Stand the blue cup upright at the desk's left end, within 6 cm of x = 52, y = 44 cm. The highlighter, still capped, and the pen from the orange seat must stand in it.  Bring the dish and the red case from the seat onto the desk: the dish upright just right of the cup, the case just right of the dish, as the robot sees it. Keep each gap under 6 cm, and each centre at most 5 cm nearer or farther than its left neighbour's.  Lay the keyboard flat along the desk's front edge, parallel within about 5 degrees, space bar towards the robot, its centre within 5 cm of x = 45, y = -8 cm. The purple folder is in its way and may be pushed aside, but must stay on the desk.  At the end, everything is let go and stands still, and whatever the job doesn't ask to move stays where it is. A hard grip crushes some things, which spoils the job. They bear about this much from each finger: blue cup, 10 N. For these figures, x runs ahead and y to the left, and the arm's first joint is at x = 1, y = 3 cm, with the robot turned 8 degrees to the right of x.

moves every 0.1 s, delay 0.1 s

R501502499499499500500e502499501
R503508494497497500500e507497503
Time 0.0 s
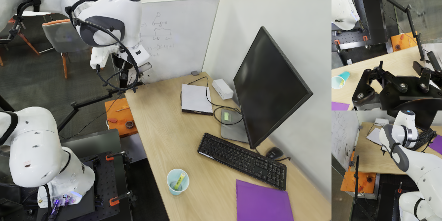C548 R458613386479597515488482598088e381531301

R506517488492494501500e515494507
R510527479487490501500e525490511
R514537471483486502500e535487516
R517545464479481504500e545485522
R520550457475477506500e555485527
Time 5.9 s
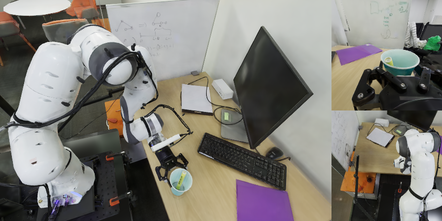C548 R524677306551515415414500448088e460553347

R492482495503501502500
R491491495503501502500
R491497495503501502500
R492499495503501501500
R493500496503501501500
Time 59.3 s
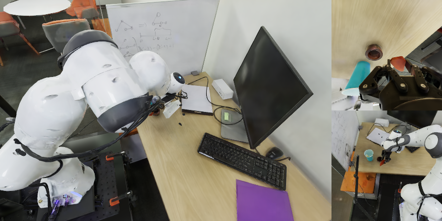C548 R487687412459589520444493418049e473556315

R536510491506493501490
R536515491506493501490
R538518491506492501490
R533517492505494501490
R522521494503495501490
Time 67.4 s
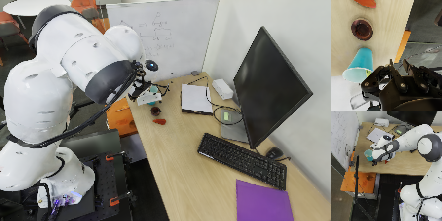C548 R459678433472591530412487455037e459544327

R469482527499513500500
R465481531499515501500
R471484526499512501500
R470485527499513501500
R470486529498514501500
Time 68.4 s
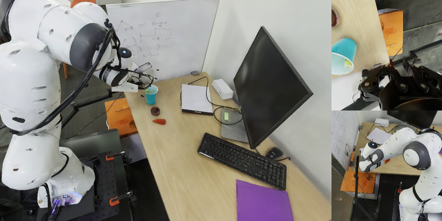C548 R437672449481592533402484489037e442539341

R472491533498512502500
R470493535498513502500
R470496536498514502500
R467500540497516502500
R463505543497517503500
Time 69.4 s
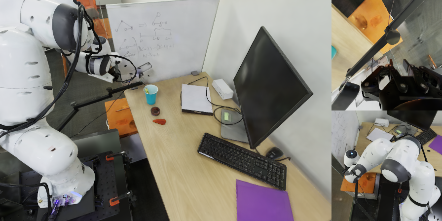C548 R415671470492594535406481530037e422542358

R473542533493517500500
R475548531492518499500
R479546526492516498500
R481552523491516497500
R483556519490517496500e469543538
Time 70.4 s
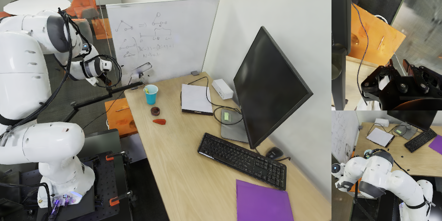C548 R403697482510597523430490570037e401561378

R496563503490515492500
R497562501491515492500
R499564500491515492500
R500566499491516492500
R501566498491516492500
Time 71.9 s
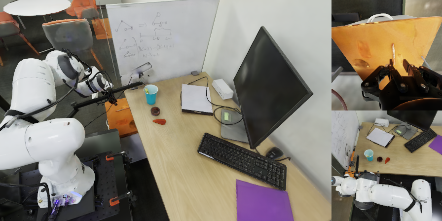C548 R411742482533594502478506597037e388604390

R499532494497505497500
R498531492496504497500e503533500
R498530490496504498500
R498529490496504498500
R500529490496504498500
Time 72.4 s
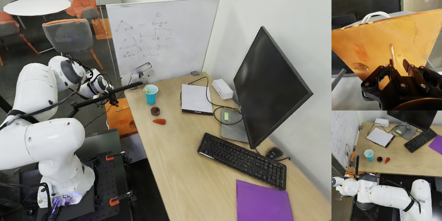C548 R411746483535594502484504599037e388610390

R501526490496503498500
R501524490495501498500
R500522489495500498500
R499520489495500498500
R498519488495500498500
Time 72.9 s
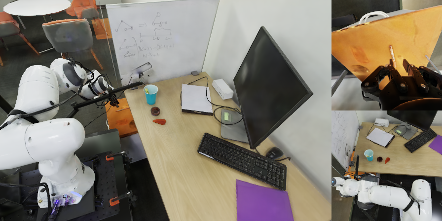C548 R412748484535594501486504599037e389613390

R498519488494500498500
R497517490495500499500
R496512495
R495505500
R496500502
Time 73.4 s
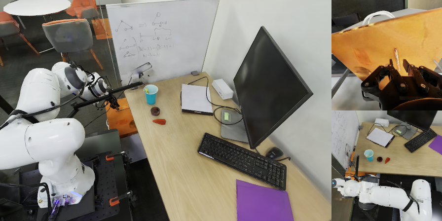C548 R412753480537593497486509599037e389617390

R498497502
R500497501
R501498499
R500499498
R499499497
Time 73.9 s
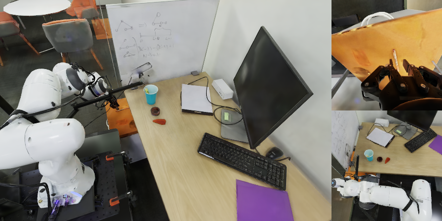C548 R412753481536593497487508599037e390618390

R499498498
R499498498
R500498498
R500498498
R500498498
R500498498
R500498498
R500498498
R500498498
hold
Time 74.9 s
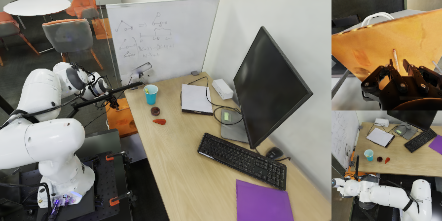C548 R412752481536593497487509599037e390617390

hold
hold
hold
hold
hold
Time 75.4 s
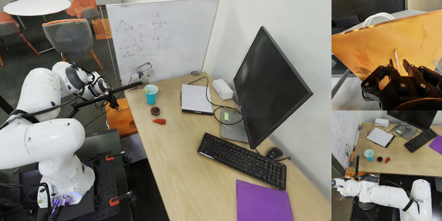C548 R412752480536593496487509599037e390617390

hold
R501506500
R502511498
R502516498
R502520499
R501523501
R500525503
R499522506503499500500
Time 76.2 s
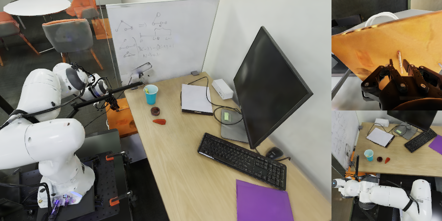C548 R412756477537593494487511598037e390618390

R499517509503499501500
R499513510504500501500
R499510511503500501462
R500509511503500501462
R500509510503500500464
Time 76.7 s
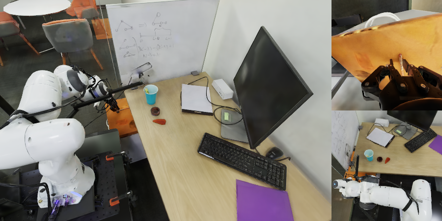C548 R412758477537593495486511598022e390621390

R500508509503500500474
R499506509503500500482
R499504506502501500491
R499504503502501500493
R499504502501501500493
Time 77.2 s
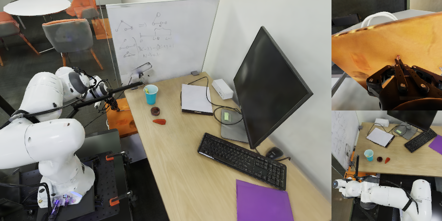C548 R412759479537593497486509599007e391623389

R500504501501501500493
R500504500
R500500500500500500493
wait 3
R500496500
R499492501
R499485502
R499478502
R492465497498499501493
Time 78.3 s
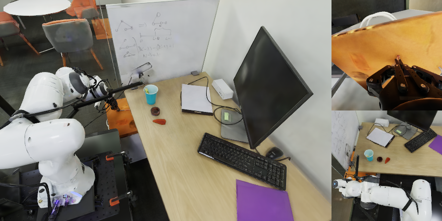C548 R412759480536593497486509599007e391621390

R485452490496497502493
R477435481494496505493
R469424473492495507493
R474436472493496506493
R474431468493497509493e498411493
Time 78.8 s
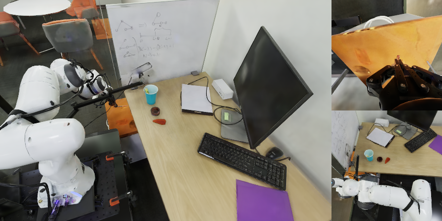C548 R407744482533595497482509598007e389609390

R475427465493498511493e505408489
R477419465494499514493
R483433469495499511493
R484428469496500513493
R486425469496501515493
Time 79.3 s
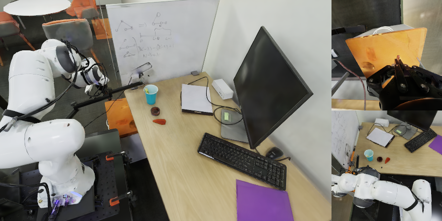C548 R400722479520598495481508598007e392585388

R486418469497502517493
R490434471497501514493
R494429470497501514493
R495427469497501515493
R499420469497502517493
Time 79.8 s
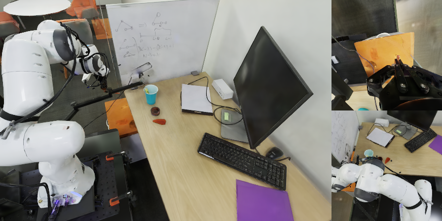C548 R400702479506600497484504599007e399569383

R498436470496501513493
R502432469497502514493
R504432467497502515493e527450461
R508426466497503517493
R517422463497504519493
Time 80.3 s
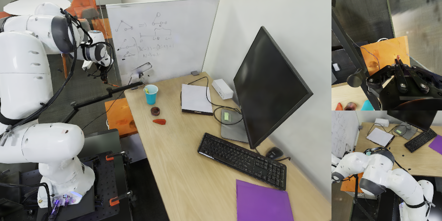C548 R405677477488599498489500599007e409554373

R512439465497502515493
R513441462497502516493
R516446457496502518493
R522444452496504521493
R527449452496504521493
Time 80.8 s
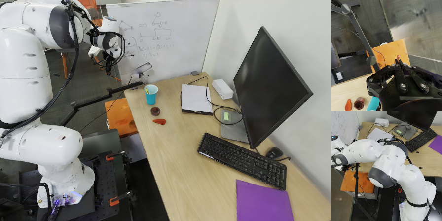C548 R416660472471596498495501600007e417546365

R527455453497504520493
R522462455497503519493
R508473464497502515493
R508477467498502515493
R511478468498503516493
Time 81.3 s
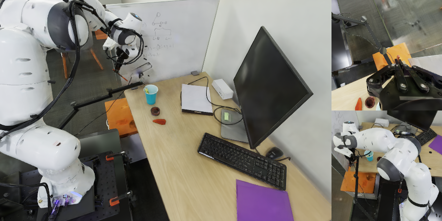C548 R431649462452588499503503600007e426542358

R518476468499504517493
R514478472499502514493
R518477478500503515493
R519477483501503516493
R524477486502505518493
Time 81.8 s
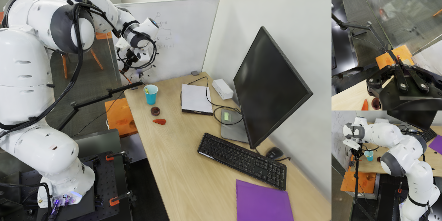C548 R443644455440580503510504599007e432543356

R517482489502503514493
R521485494502503515493
R522487499503503515493
R528486503504504517493
R520488502504503514493
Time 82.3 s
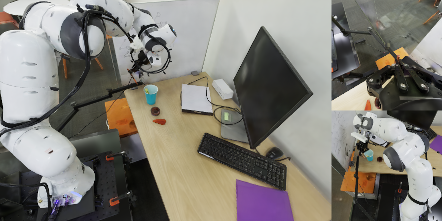C548 R457642454429570511518503598007e441547356

R523491503504504514493
R525493505505504515493
R527493506505504515493
R521493505505503513493
R518495503504502512493
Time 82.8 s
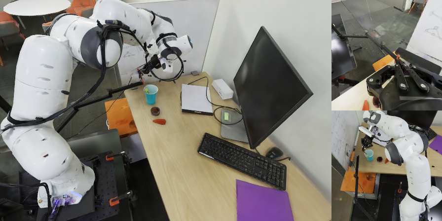C548 R470643454423561519525501597007e449553358

R512495502504501511493
R508495502504501511493
R506494502504501510493
R504493501503500509493
R501491501503499508493
